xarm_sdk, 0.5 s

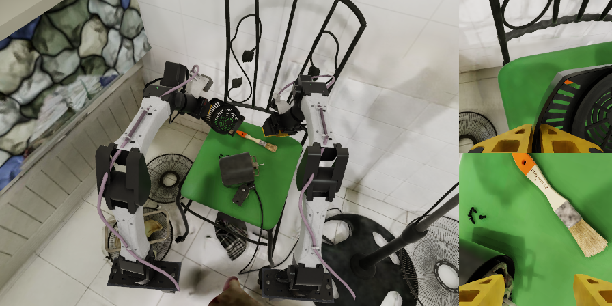R 465 -144 135, 4 46 -89, 35 -84 -42, 45. L 504 90 206, 49 -49 -72, -54 -82 19, 4. Camera -99 -21 919, 52 2 -86, 7 -100 1
right.set_servo_cartesian([465.4, -144.5, 135.3, -154.8, -10.9, 17.3])
right.set_gripper_position(407)
left.set_servo_cartesian([504.4, 90.2, 206.1, 165.4, -41.6, -23.3])
left.set_gripper_position(35)

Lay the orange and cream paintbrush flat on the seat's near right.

right.set_servo_cartesian([484.5, -140.0, 114.2, -170.9, -13.1, 44.2])
right.set_gripper_position(398)
left.set_servo_cartesian([543.6, 114.2, 153.8, 167.8, -29.6, -11.9])
left.set_gripper_position(0)
